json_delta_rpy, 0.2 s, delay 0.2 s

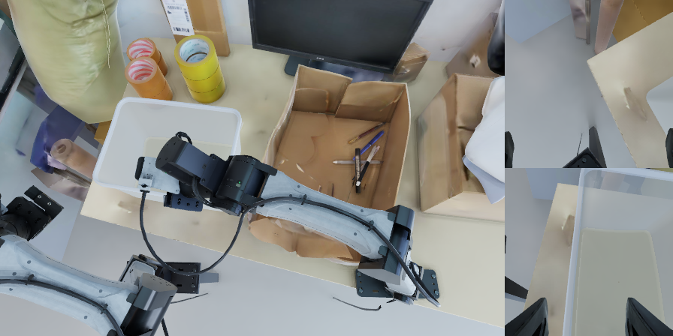R 184 218 264, 18 71 -68, 98 -10 15, 52. L 96 484 292, 31 41 -86, 80 -60 0, 98. Camera 2 -4 852, 35 8 -93, 2 -100 -7

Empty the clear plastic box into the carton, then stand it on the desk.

{"right": {"position": {"x": 0.6, "y": -0.7, "z": -0.3}, "rotation": {"roll": -0.2, "pitch": 0.2, "yaw": 0.1}}}
